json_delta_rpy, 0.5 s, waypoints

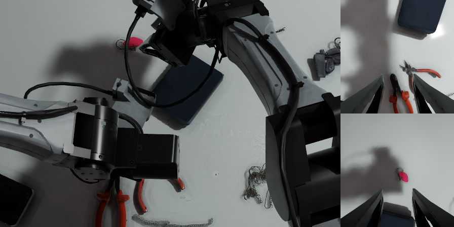R 349 120 90, -4 69 -72, 100 0 -6, 49. L 152 80 79, 36 7 -93, 10 -99 -4, 51. Camera -40 -82 882, 32 14 -94, 40 -92 0

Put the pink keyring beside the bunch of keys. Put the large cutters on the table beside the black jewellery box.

{"right": {"position": {"x": 14.7, "y": 40.0, "z": -31.2}, "rotation": {"roll": -4.5, "pitch": -3.0, "yaw": 7.8}, "grip": 0.51}, "left": {"position": {"x": -44.8, "y": 0.1, "z": -4.6}, "rotation": {"roll": -4.2, "pitch": 21.7, "yaw": 13.5}, "grip": 0.45}}
